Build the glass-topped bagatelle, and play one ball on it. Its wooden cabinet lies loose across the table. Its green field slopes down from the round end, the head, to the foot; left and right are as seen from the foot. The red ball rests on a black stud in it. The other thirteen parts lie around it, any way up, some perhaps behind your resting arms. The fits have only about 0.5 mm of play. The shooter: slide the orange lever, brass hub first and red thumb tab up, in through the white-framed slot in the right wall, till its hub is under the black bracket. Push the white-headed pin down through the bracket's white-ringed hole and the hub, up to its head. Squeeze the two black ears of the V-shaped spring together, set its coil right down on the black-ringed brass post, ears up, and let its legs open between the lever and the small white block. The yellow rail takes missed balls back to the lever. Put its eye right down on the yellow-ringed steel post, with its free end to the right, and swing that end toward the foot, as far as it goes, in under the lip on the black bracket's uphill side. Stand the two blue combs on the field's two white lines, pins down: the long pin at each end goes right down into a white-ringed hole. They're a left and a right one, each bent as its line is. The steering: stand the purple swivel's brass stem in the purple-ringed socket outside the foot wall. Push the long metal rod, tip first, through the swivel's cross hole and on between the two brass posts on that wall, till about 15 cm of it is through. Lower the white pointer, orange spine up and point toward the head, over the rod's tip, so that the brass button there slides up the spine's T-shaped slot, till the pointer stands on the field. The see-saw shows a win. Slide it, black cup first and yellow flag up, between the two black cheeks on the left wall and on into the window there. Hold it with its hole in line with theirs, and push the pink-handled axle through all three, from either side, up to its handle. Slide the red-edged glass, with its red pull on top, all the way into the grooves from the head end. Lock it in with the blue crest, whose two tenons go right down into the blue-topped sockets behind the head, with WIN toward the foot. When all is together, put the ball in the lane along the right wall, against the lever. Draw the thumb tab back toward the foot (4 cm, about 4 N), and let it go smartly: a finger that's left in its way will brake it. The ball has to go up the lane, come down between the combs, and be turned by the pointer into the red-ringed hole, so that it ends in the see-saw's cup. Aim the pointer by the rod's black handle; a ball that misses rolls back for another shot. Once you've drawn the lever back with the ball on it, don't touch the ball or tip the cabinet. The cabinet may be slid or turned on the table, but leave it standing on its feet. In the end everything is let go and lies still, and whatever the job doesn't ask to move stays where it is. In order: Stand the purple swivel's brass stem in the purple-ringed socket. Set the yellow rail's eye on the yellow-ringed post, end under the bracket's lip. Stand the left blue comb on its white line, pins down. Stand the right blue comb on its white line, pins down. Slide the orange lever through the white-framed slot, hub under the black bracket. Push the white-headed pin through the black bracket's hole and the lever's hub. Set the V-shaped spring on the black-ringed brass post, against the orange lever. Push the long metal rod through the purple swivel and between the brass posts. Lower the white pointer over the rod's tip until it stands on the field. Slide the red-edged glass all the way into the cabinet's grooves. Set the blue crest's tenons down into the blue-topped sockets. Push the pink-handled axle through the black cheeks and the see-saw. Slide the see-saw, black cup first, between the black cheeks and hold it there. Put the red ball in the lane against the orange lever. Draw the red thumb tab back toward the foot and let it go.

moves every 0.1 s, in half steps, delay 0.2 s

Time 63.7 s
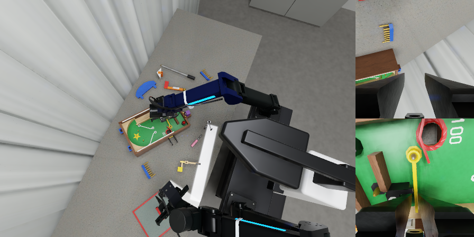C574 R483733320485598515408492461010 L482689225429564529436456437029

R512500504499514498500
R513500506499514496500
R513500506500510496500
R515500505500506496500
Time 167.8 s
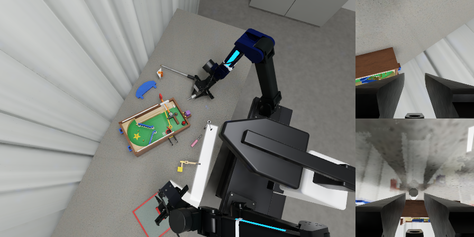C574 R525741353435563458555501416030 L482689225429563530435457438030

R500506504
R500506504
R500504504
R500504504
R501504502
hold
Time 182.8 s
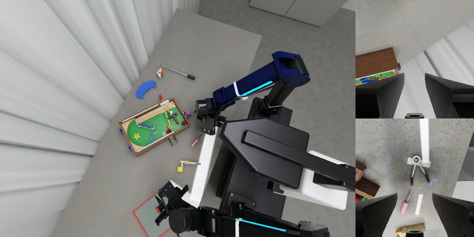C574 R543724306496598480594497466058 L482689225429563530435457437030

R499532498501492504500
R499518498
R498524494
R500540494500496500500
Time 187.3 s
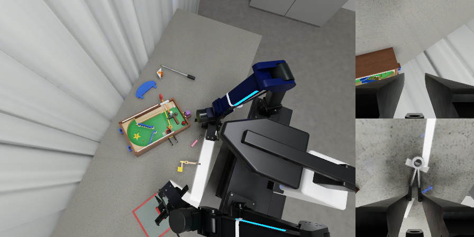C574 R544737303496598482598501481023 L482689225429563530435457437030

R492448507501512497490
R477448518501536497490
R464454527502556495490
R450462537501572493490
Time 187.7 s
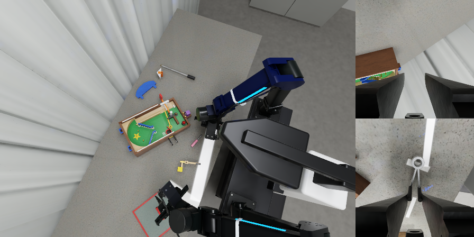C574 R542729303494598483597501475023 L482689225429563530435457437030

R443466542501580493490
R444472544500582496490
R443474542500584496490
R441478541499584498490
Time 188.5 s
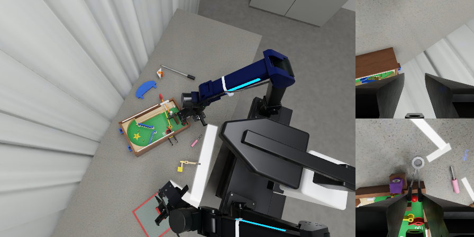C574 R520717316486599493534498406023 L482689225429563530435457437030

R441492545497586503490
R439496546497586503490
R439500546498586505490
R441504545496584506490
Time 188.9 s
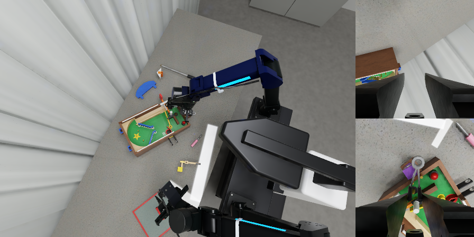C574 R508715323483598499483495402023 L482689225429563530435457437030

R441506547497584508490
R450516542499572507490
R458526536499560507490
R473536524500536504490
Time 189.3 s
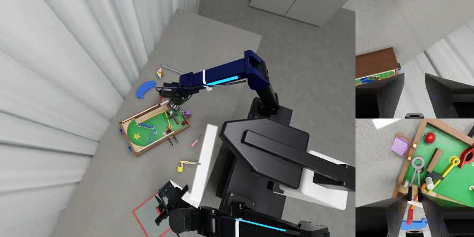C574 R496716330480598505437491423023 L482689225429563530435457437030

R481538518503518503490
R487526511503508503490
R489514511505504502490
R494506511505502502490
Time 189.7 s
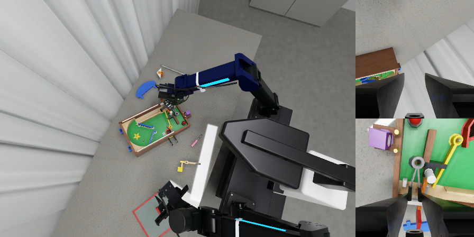C574 R492723332481598507423489438022 L482689225429563530435457437030

R496504510
R496502510
R498502512
R497502510
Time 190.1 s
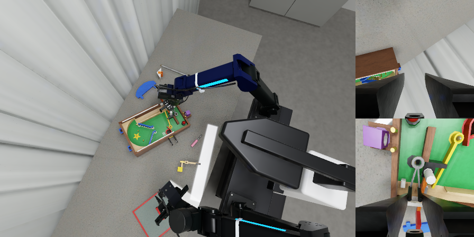C574 R491724332480598507422489438022 L482689225429563530435457437030

R497502510
R498502512
R498502512
R498502512
R497502510
R497502510
R499502509
R499502507
R499502507
R499502507
R499502507
R499502507
R499502507
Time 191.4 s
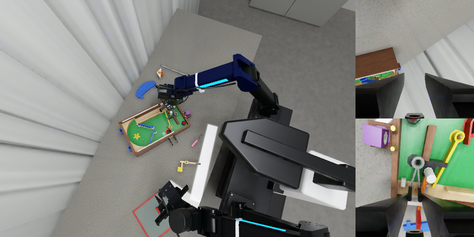C574 R491724332480598508422489438022 L482689225429563530435457437030

R500502504
hold
hold
hold
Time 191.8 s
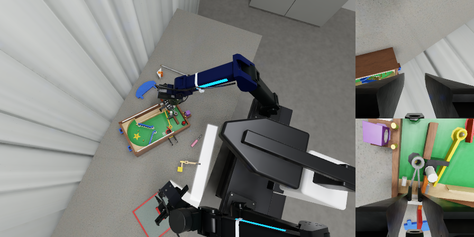C574 R491724333480597509422490438022 L482689225429563530435457437030

R499500503500496500490
R499500503501492497490
R499500503501490497490
R501498502500488496490
R501498502499492498490
hold
R499506496
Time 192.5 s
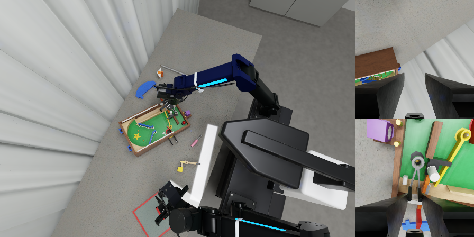C574 R491724334481598509425491435022 L482689225429563530435457437030

R499510496
R499510496
R499512496
R499514496
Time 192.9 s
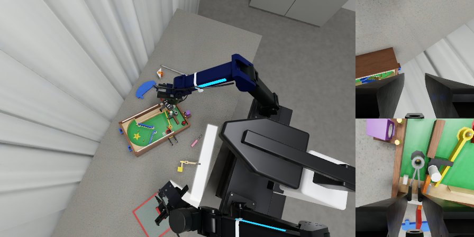C574 R490725334481598509425492434022 L482689225429563530435457437030

R499512496
R499512496
R499514496
R500510496
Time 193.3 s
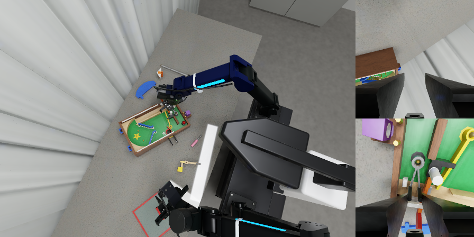C574 R490727334481598509425492434022 L482689225429563530435457437030

R499512496
R499514496
R499512496
R499510496
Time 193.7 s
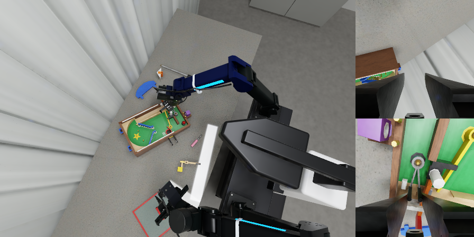C574 R490729334481598509425491434022 L482689225429563530435457437030

R499512496
R499512496
R499516496
R497522497
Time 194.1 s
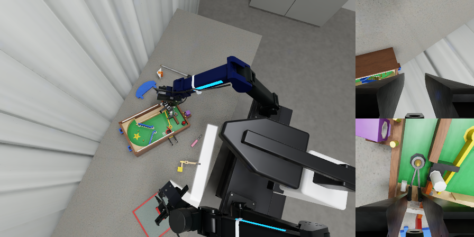C574 R490730334481598509426492434022 L482689225429563530435457437030

R500500500500500500490
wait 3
R500504500500500500527
R500504500500500500527
R500502500500500500520
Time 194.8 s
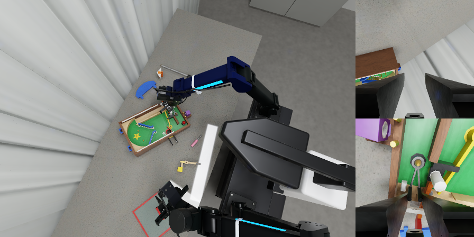C574 R490730334481598509426492433026 L482689225429563530435457437030

R507504508
R505500502
R503500501
R505502502
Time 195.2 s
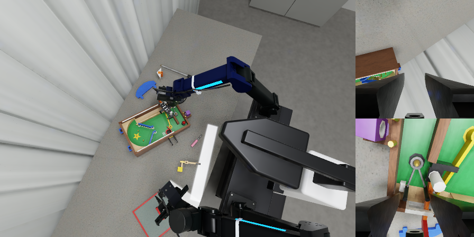C574 R489730333480598509426491433048 L482689225429563530435457437030

R505500502
R505500502
R505502502
R504502500
R503500503
R505500502
R505500502
R503500503
R505502502
R504502500
R503500503
R503500503
R504502500
R505500502
R505500502
R504500500
R505500502
R505502502
R504500500
R503500503
R505500502
R505500502
R505502502
R505502502
R504500500
R506488500
R508476499
R514458503
R517448504500498500500
R533462534503490497500
R546482566503484492500
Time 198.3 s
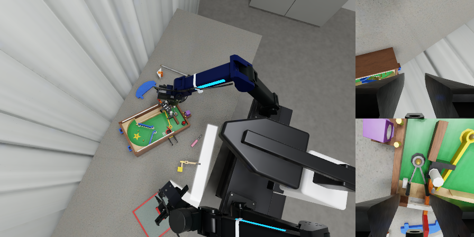C574 R491726334480598509426491433048 L482689225429563530435457437030

R559502599503478490495
R561510609501472493495
R560512614502468495493
R556512613502466495495
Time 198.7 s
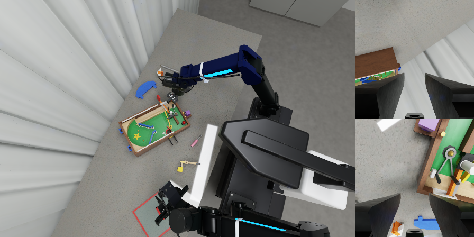C574 R500723348484598509431496428045 L482689225429563530435457437030

R555510611501464497495
R555512611501464497500
R547516596501468497500
R536522578499472498500
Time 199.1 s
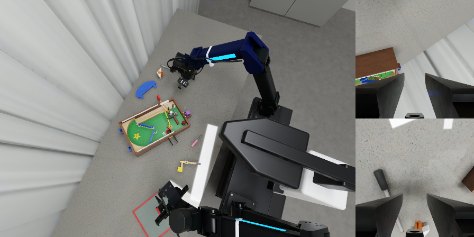C574 R513726372487599509445500416038 L482689225429563530435457437030

R514530542498480501500
R501532519497488503500
R489522500498492505500
R490512497498496505500
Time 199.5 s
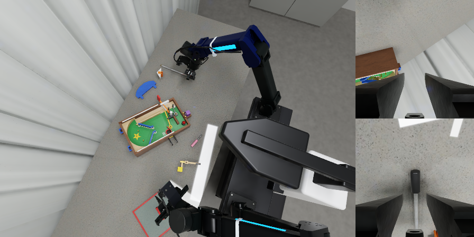C574 R520732386489599508456502410038 L482689225429563530435457437030

R492502497
R495500493
R497500493
R495500493
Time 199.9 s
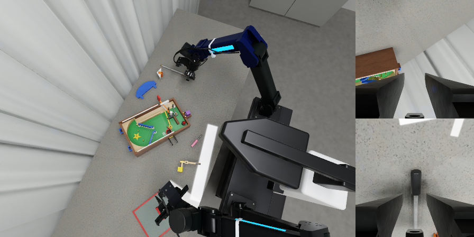C574 R520734386487599508458502409038 L482689225429563530435457437030

R496498495
R496498495
R496498495
R494498496
R496498495
R496498495
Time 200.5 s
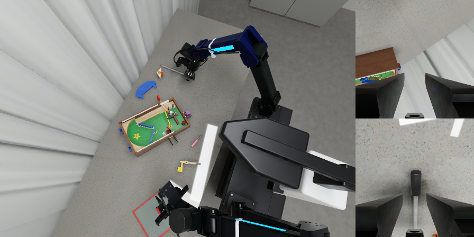C574 R520735386487599508458502409038 L482689225429563530435457437030

R497498497
R497498497
R497498497
R497498497
R497498497
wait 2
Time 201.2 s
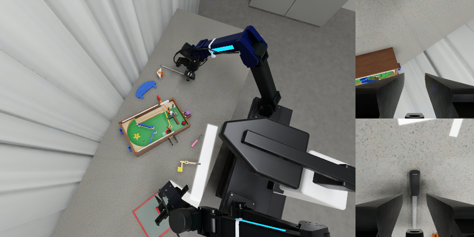C574 R519735386487599507458501409038 L482689225429563530435457437030

hold
hold
R496510501
R494520502
R494524502
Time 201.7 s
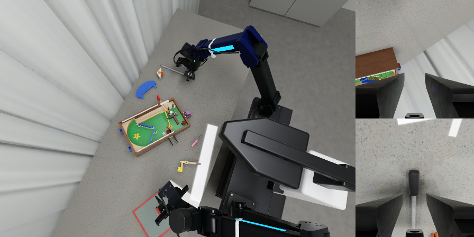C574 R519735386486599506459500409038 L482689225429563530435457437030

R494518502
R493514503
R494514502
R496516501
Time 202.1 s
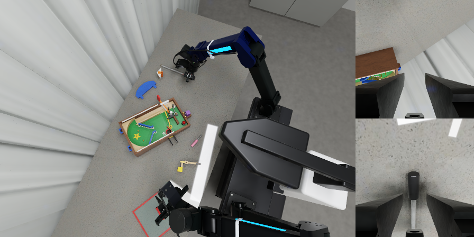C574 R519738386487599506459500409038 L482689225429563530435457437030

R496514501
R496512501
R496510501
R496508501
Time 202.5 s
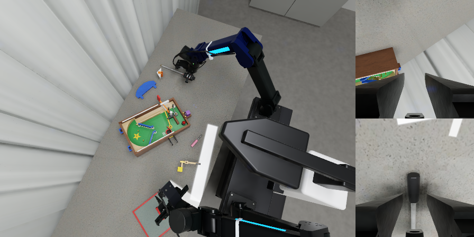C574 R518741386487599506459500409038 L482689225429563530435457437030

R498504501
hold
hold
hold
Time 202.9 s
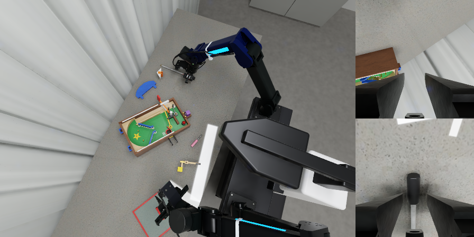C574 R518742386486599506459500409038 L482689225429563530435457437030

R498502501500498500463
R498502501500498500463
R500502500500500500478
R502502499500500500482
R502502499500500500482
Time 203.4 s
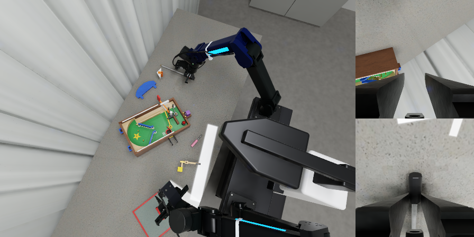C574 R518742386486599507459500409019 L482689225429563530435457437030

R502502499500500500482
R500498500
R502494499
R502494499
R502496499
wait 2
R502486499
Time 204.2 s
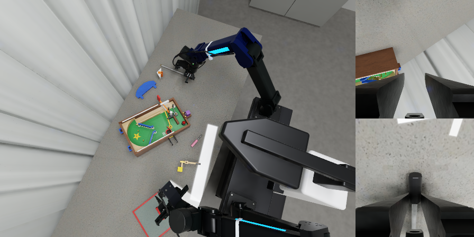C574 R518741386486599507459500409019 L482689225429563530435457437030

R501474497
R507458497498496501490
R514450492498494501490
R545460478498478501490
R572474460496466501490
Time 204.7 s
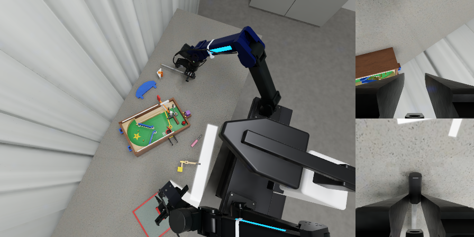C574 R519736386486599506460500408019 L482689225429563530435457437030

R592488444497452503490
R595494436499446507490
R593498426500442511490
R589502421501442513490
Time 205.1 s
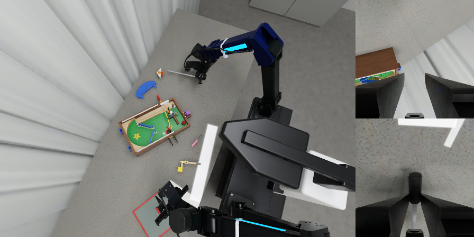C574 R535731377484599500481497402019 L482689225429563530435457437030

R585506417501444514490
R582510414501444514490
R570514416501448514490
R559516421503452514490
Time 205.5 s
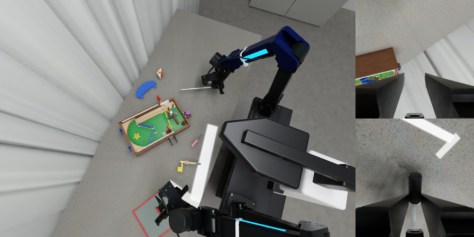C574 R555732361480598493516496401019 L482689225429563530435457437030

R526516442503466512490
R497516460501480508490
R483510479500490506490
R489506487
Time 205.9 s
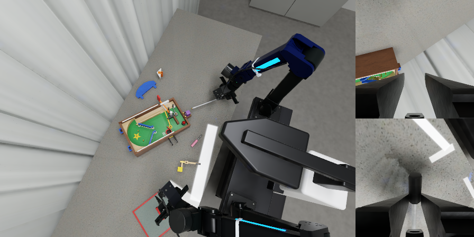C574 R565735348477597489541499409019 L482689225429563530435457437030

R493502492
R495500493
R497498493
R498498494
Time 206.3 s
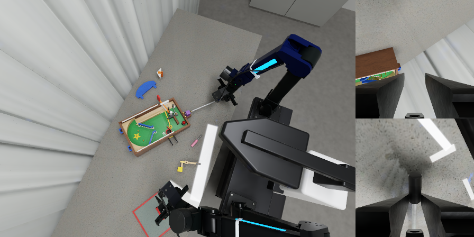C574 R564737347476596489544501410019 L482689225429563530435457437030

R498498494
R498498494
R498498494
R498498494
R498498494
R498498494
R498498494
R500498494
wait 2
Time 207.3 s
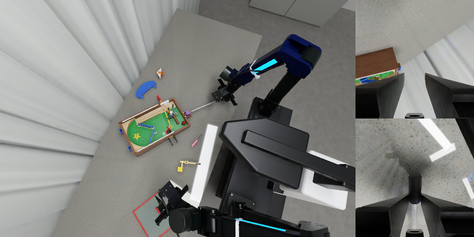C574 R563737346475596488544500410019 L482689225429563530435457437030

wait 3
R503502497
hold
hold
R491498499
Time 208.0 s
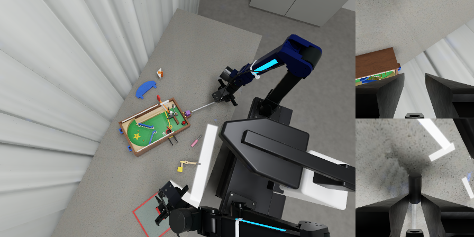C574 R564737345476596488544500410019 L482689225429563530435457437030

R486498497
R483498496
R484498498
R485498500
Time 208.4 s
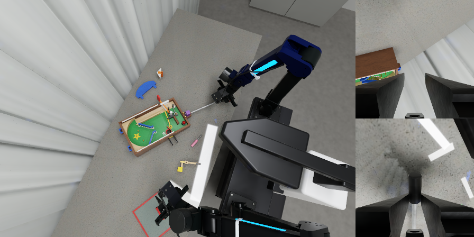C574 R563737344476596487544499410019 L482689225429563530435457437030

R482496498
R477496496
R476496499
R478496500
